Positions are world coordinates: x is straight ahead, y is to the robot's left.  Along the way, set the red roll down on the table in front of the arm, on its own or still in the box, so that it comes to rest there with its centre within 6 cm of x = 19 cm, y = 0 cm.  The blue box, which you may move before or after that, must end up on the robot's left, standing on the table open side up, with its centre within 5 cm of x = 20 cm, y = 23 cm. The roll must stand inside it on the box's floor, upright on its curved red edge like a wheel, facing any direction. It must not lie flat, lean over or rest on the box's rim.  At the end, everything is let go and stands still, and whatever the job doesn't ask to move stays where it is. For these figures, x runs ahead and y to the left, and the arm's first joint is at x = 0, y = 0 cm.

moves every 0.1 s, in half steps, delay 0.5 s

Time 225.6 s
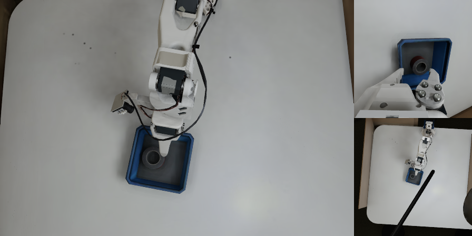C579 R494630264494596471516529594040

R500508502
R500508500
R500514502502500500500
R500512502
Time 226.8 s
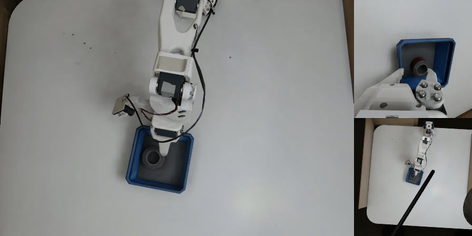C579 R494633263494595470516530594036

hold
R500494504500500500494
R501488506500500500494
R503490508
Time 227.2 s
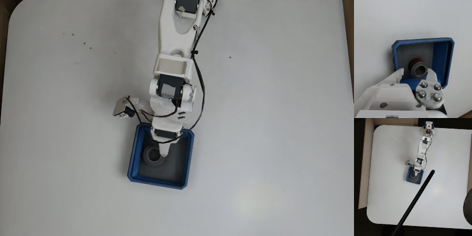C579 R494635263494595470516530594036

R502496514
R504502517
R503500508
R502500504
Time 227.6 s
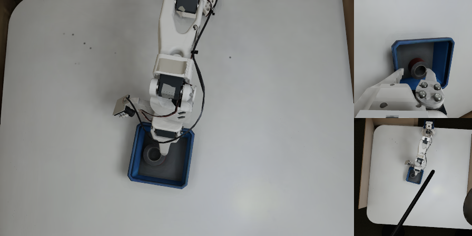C579 R494634263494595470516531594032

hold
hold
R496496502500496502500
R490490503502492504500
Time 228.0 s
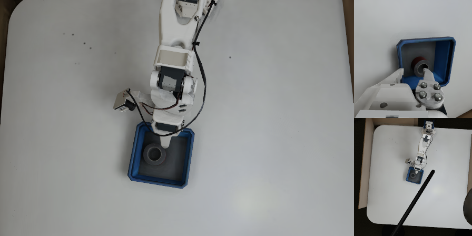C579 R494633266494595471516530594030

R492494513506494501500
R501500522510498499500
R504508517512498497500
R501520510514498498500
R500516504510498499500
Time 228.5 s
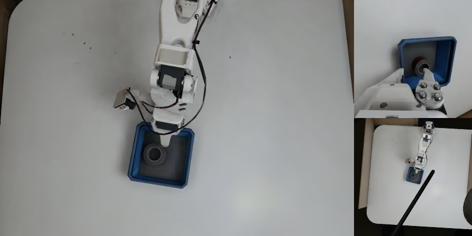C579 R494633267494595471516530594030

R500512498508498499494
R500512496510498499494
R500514498512496497495
R499506492506496499488
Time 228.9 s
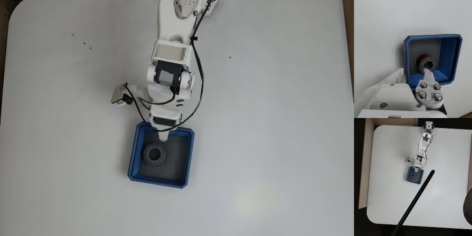C579 R493633269494597476516524596030

R497504488502498500489
R497502488502498500493
R499500494502498500484
R500500498500498500485
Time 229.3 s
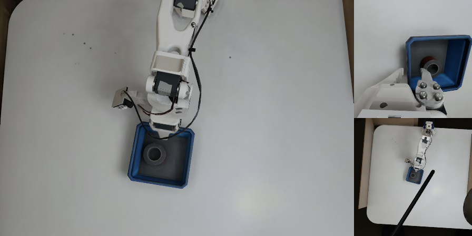C579 R493636269496598483516517597025

R500500502500498500493
R500498500500498500494
R500500500500498500493
hold
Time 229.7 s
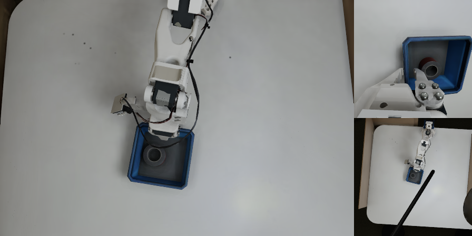C579 R493637267496599486516515598011

hold
hold
hold
R514478500494494501493
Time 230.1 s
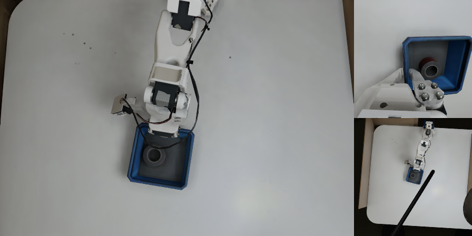C579 R493637267496599486516514598007

R526456499490490503493
R550452502488482501493
R570458506490474501493
R570472508496474500493
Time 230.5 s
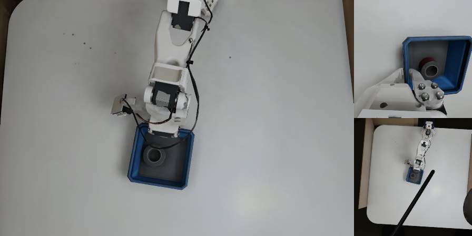C579 R493637267496599486515514598007

R565478511496476500493
R573480516496474500493
R571484516496474500493
R566490518496474500493
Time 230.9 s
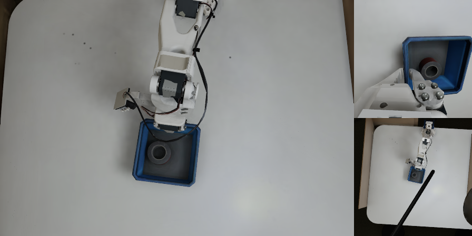C579 R498632269497599484509516598007

R568490524494472499493
R562492521494476497493
R559494527496476498493
R565492533496472498493
